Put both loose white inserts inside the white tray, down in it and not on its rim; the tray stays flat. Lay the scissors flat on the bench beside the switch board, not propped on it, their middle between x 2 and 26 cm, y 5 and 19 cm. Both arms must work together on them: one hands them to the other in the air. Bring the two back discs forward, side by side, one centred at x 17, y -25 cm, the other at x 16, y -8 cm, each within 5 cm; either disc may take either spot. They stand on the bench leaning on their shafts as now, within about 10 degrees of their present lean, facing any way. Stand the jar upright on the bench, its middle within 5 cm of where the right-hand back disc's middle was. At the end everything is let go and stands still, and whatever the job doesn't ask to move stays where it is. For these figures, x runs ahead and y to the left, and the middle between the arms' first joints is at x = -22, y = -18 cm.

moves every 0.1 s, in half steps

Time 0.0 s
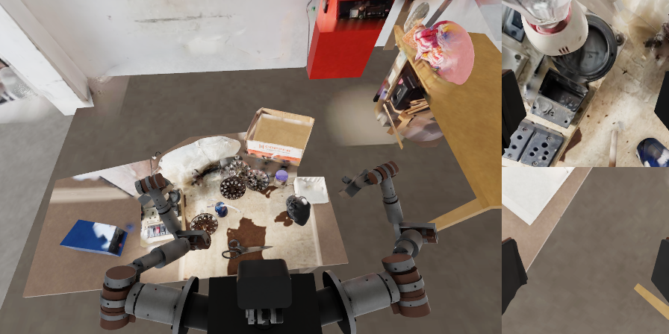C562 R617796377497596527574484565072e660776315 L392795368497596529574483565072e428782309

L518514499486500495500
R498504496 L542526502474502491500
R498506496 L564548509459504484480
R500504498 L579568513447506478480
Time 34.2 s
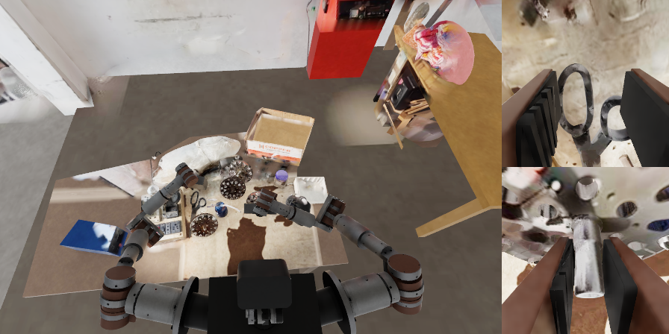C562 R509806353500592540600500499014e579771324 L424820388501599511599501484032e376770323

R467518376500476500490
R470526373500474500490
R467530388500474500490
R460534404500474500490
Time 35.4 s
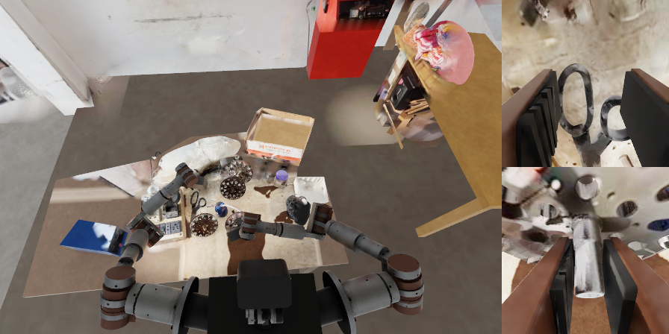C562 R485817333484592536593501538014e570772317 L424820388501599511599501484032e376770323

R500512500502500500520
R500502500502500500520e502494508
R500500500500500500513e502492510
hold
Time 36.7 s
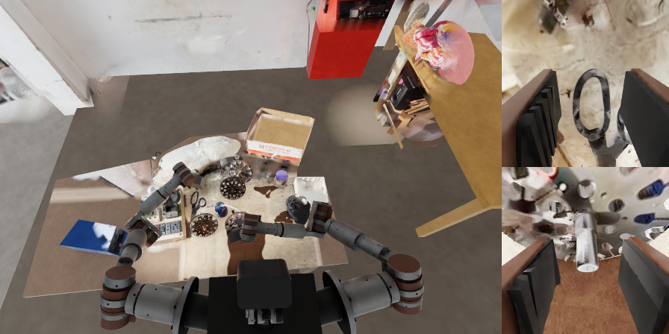C562 R487812331483591537592501538034e571771318 L419820391500599514598503481032e372769323

R556466458500494502500 L404496544512510505500
R562490465 L390502541516510509500
R553506472502498498500 L390506533520510509500
R531506485 L411514512518508509500e448516450
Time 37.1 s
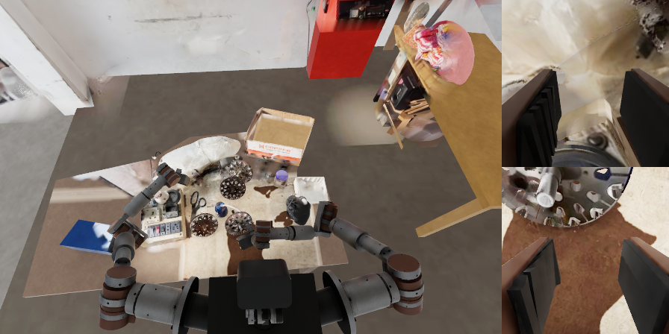C562 R498809324483591537591500541034e577774320 L396820399496596527596511474032e359767317

R508502496 L430520497518502509500e460526446
L468514497510500504500
Re502494508 L488506495
Re502494508
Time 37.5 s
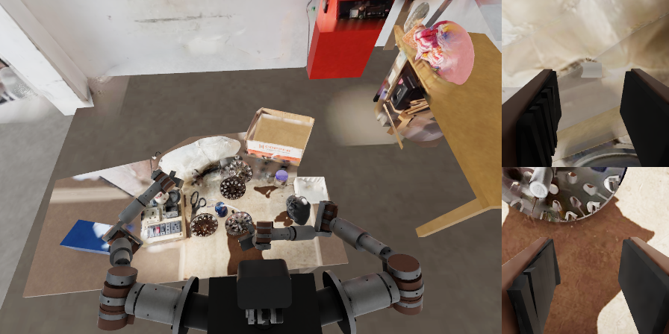C562 R499810323483591537591500540034e578774320 L390823399493594532595516474032e354769311

hold
hold
hold
L500512504494490496500
L500524510488478491500
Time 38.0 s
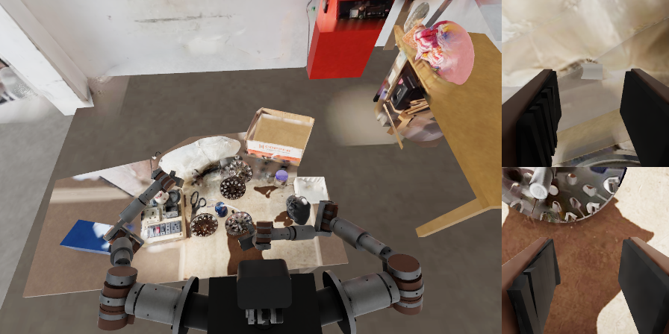C562 R499810323483591537591500541034e578773321 L390824399493595529597513479032e356770312

L503532514487474487500
L501536514487472487500
L499534512492484494500
L502534510
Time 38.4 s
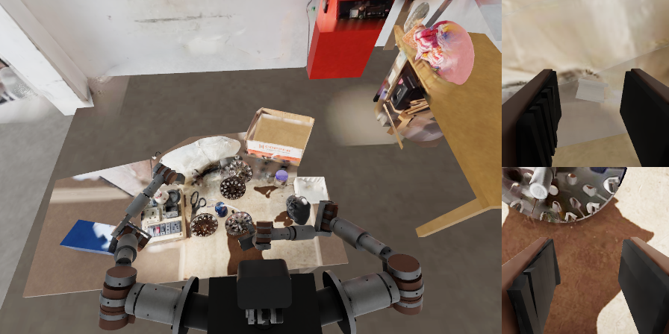C562 R499810323483591537591500541034e578773321 L390832402496598521600506493032e362770316

L500528504
L500522502
L500510502500500500495
L500502500500500500495
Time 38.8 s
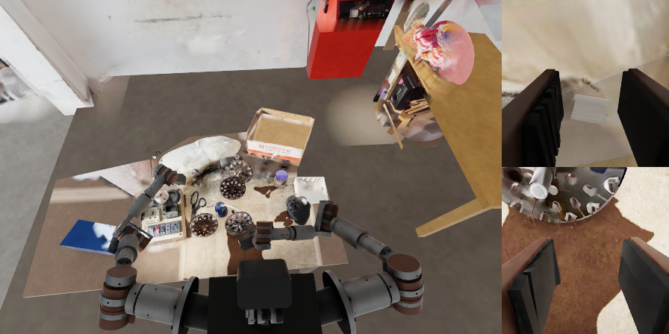C562 R499810323483591537591500541034e578773321 L390835403496598522600505492030e363771316

L500500500500500500493
L500502500500500500493
L500502498500498500493
L500500498500500500493
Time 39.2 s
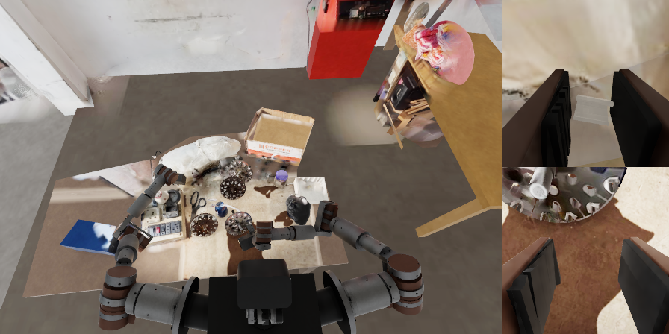C562 R499810323483591537591500541034e578773321 L390835403496597522600505493020e363771316

L500500500500500500493
L498502500500500500493
L500502500500500500495
L500500500498500500495
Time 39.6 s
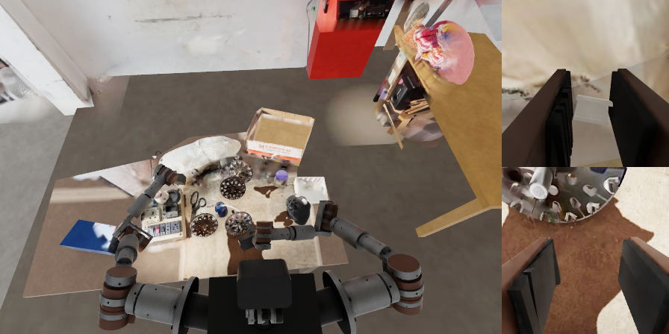C562 R499810323483591537591500541034e578773321 L390835403496597522600505493019e363771316

L500500498498500500507
hold
hold
hold
L504474496
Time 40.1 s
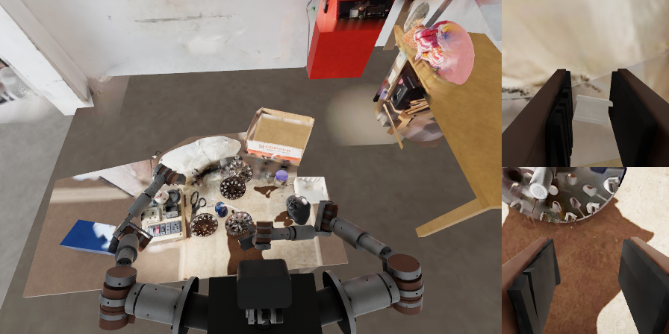C562 R499810323483591537591500541034e578773321 L390834402496598521600505493019e363770317

L508448494
L536428508500506500500
L559418515498510500500
L593428518498516498500
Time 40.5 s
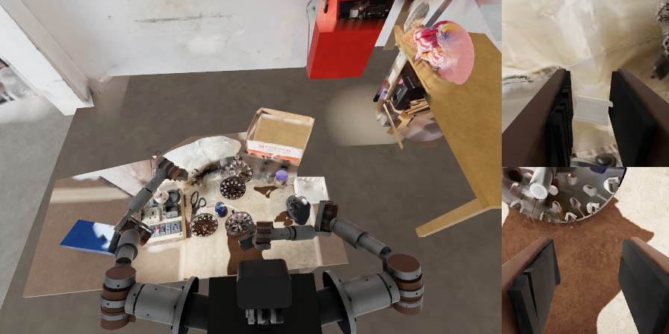C562 R499810323483591537591500541034e578773321 L396822403496598519599506490019e365767321

L615446517498520498500
L624458493500522500500e577500531
L623468471500524500500e573516513
L624478451500524500500
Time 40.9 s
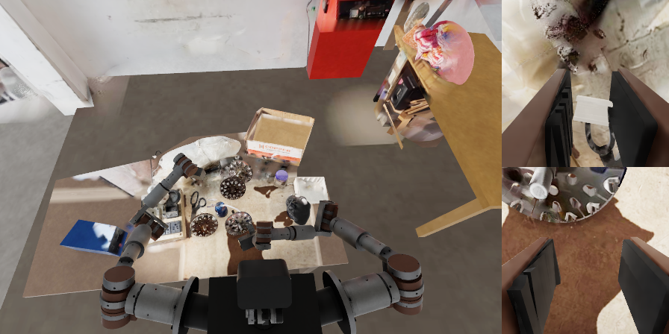C562 R499810323483591537591500540034e578773321 L425812400500598518596505472019e381766328

L617482441502522500500
L617484435504524500500
L613486437504524500500
L621490441502524500500
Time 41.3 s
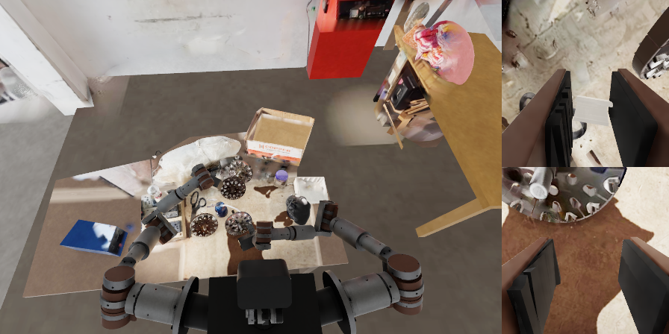C562 R499810323483591537591500541034e578773321 L450809386503598520589506455019e394770328

L622490447500524500500e586514496
L624500455500524498500e590512492
L630510460500524498500
L624526465500524500500
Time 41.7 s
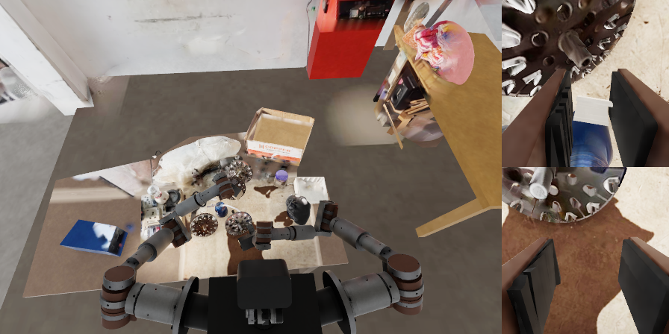C562 R499810323483591537591500540034e578773321 L477810377507598519580506440019e411772327

L621538469500524498500
L613550469500522498500
L603558472500520500500
L585560476500516500500
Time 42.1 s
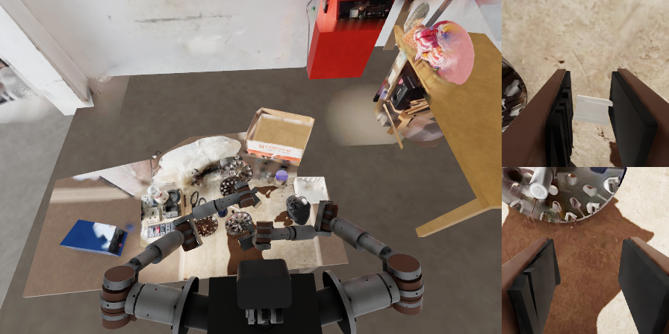C562 R499810323483591537591500540034e578773321 L501821371511598518570505428019e425771324

L569560479500514500500
L543556488500508500500
L522548493500504500500
L508536496
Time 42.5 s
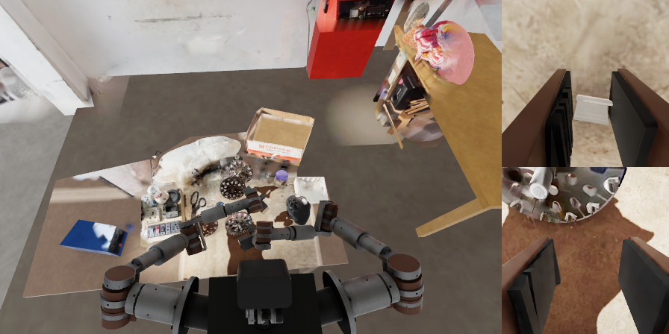C562 R499810323483591537591500540034e578773321 L508833369512598517566505425019e431772321

L502526498e507512484
L500514500500500500514e507510488
L500504498500500500511
hold
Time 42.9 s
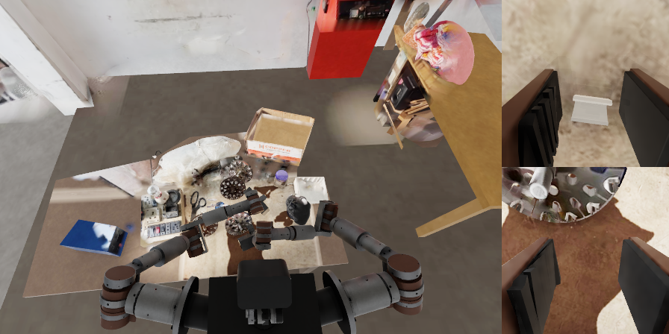C562 R499810323483591537591500540034e578773321 L509835369512598518565505424031e432773319

hold
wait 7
L498476496
L494454494
L485440511500496500500
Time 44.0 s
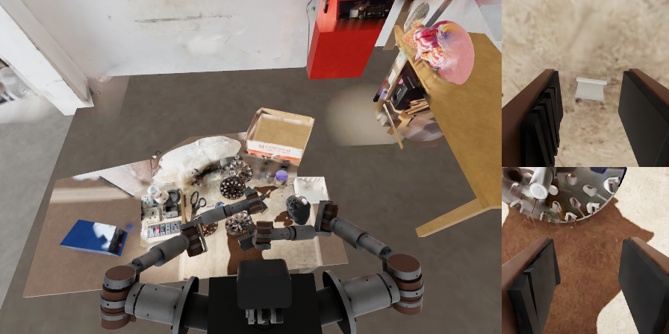C562 R499810323483591537591500540034e579773321 L508829368512598517565506424030e432772321

L477432529500492500500
R513504521496498500500 L463424558498486500500
R526506539492496500500 L452422582498482500500
R545510570486496497500 L448418592498480502500
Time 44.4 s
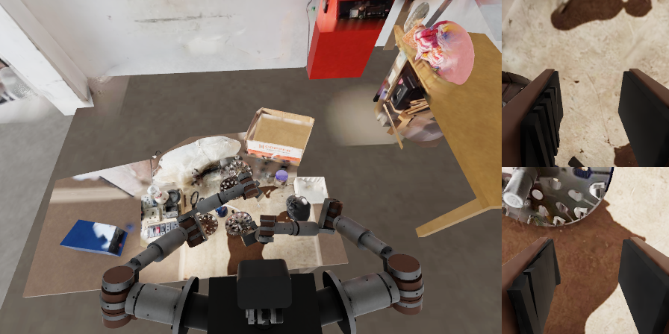C562 R503811329483593532590502543034e584773324 L499813381509598517573505432030e430763328

R556514593482494495500 L448420592498480502500
R549522608482494495500 L446430596498478500500e484416551
R537528612480494493500 L440440597496478498500e480414547
R513534611478494493500 L444458582498484498500
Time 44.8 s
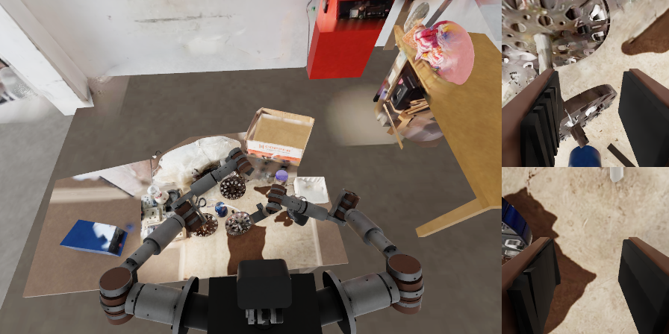C562 R511815348485597519588504548034e595770332 L489801399507599516582503442030e428748337

R491540606478494493500 L459476558498488498500
R486532583484496493500 L479488531498492498500
R485522559490498496500 L496494510
R491510528
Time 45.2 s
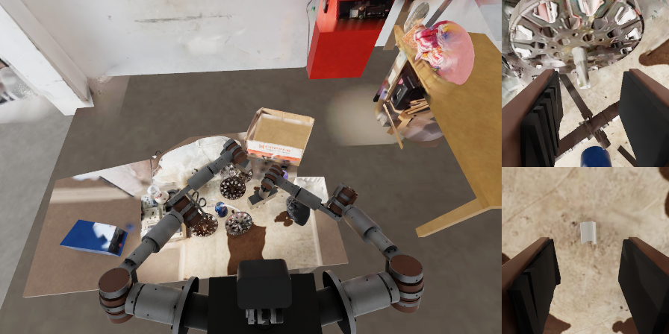C562 R509823366489599507586506551034e589763335 L483798407507599515585502447030e427742340

R498500508
hold
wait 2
R498522500498504496500
R496544500494506494500
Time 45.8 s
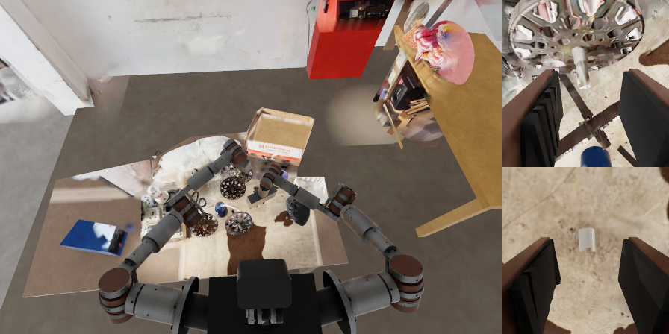C562 R508826368491599505587506549034e587762335 L483798407507599515585502447030e427742340

R496548500496504496500
R496544500
R498534498
R498524498
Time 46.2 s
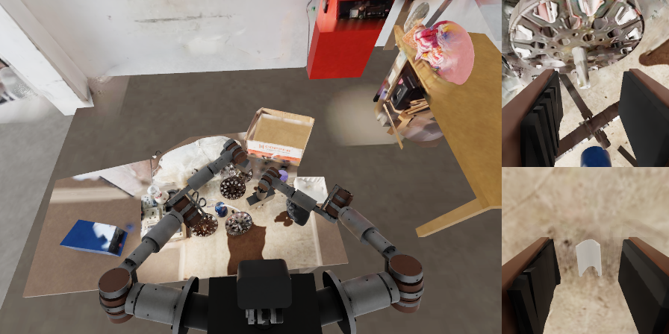C562 R508833368492600504588505547034e584764333 L483798407507599515585502447030e427742340

R498512500498500500495
R500502500498500500495
R500500500500500500493
R500502498500500500493
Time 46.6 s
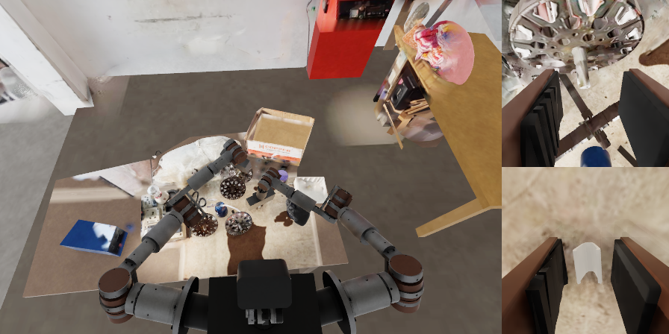C562 R508835368492600504588505547024e584764333 L483798407507599515585502447030e427742340

R500500498500500500493
R500500500500500500493
R500500500500500500493
R500500500500500500493
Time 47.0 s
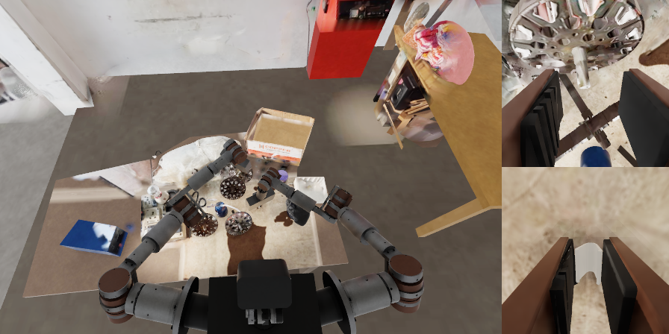C562 R508835368492600504588505548013e584764333 L483798407507599515585502447030e427742340

R500500500500500500495
R500500500500500500495
R500500500500500500495
R500500500500500500495
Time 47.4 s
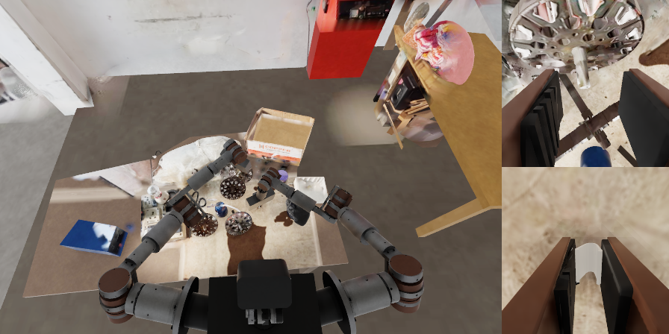C562 R508835368492600504588505548012e584764333 L483798407507599515585502447030e427742340

R500500500500500500507
hold
hold
hold
R512480505502496500500
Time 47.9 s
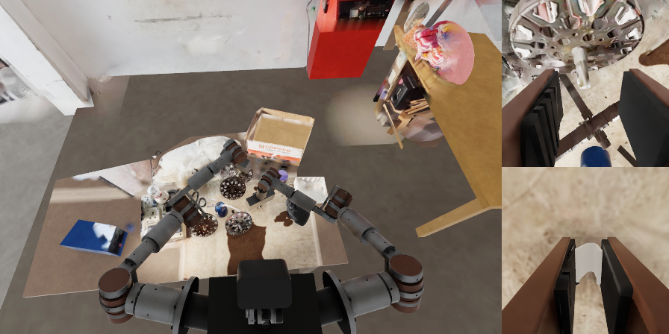C562 R508834368492600504588505548012e585764333 L483798407507599515585502447030e427742340

R524462509502490500500
R559452529504474502500
R590446544506458504500
R610448557508454504500
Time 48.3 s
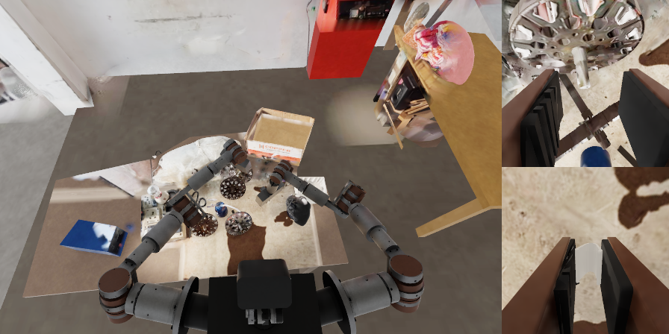C562 R522824374488599505573505568012e600762339 L483798407507599515585502447030e427742340

R614448557508450504500
R620458553508450504500
R618464549508450506500
R624476545508450506500e614490495
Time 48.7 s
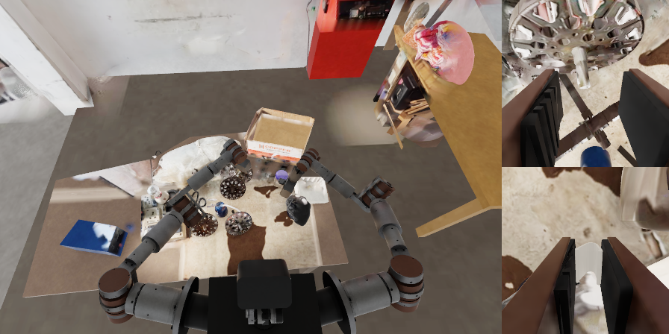C562 R546814384482598505539503592012e625757343 L483798407507599515585502447030e427742340

R630486542508448508500e615492485
R613508531506452508500
R595520524504458508500
R563546515502470506500
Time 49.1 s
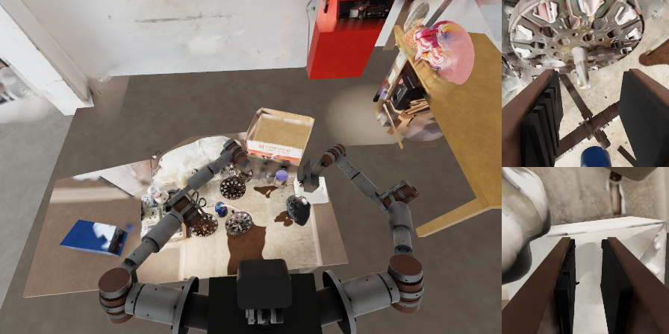C562 R566815390475597502506500600012e643756340 L483798407507599515585502447030e427742340

R540568510502482502500
R518566501500492500500
R508556500
R502540498
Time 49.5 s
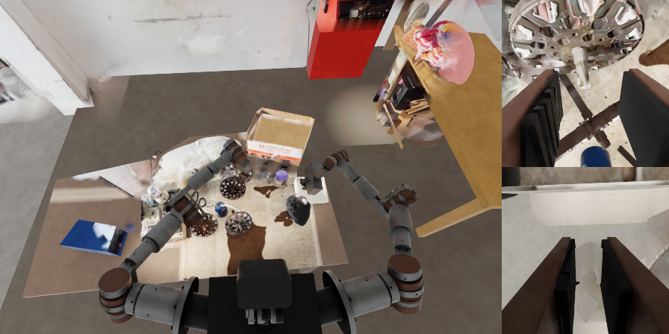C562 R571829392474597501499499600012e645760336 L483798407507599515585502447030e427742340

R500528498
R500514498500498500519
R500504498500498500519
R500500500500500500506
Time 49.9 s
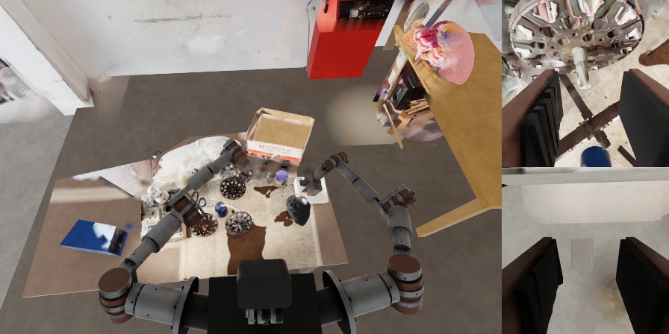C562 R571831391474597500498499600031e644761336 L483798407507599515585502447030e427742340

hold
hold
hold
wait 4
R506476500 L492514498502490498500
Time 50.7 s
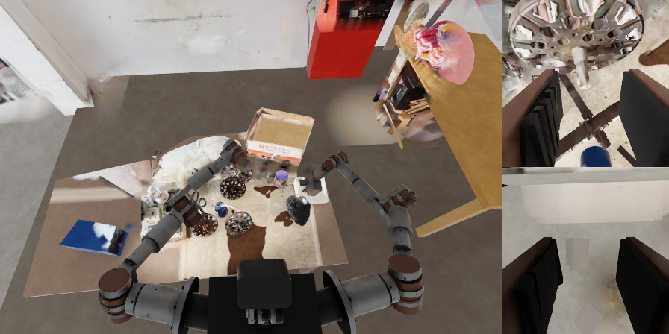C562 R571831391474597500498499600031e644761336 L483798407508598516586501449030e426743339

R512452501 L486528497504478494500
R499428514500502502534 L482538497504474494500
R483414523500506504534 L480538495502474496500
R469428529502506506522 L488522495500486498500
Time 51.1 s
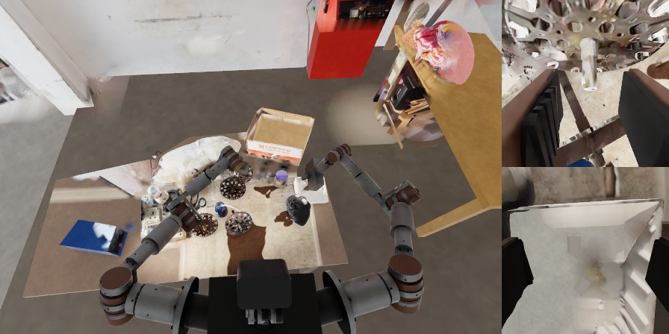C562 R570816394472596501501500600067e645756339 L480805406508598519594499465030e423751337

R463450530502506506507 L496508498
R477476517 Le488494505
R494494504 Le490492506
hold
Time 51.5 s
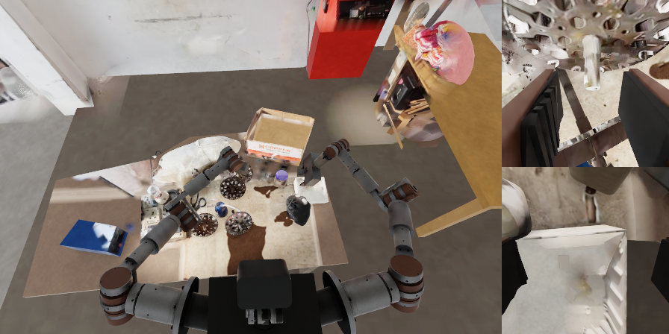C562 R566811397470595502503499600072e641754341 L480805406508598519594499465030e421751338

hold
hold
L506520506500502500500
L510542510498504500500
L506548508
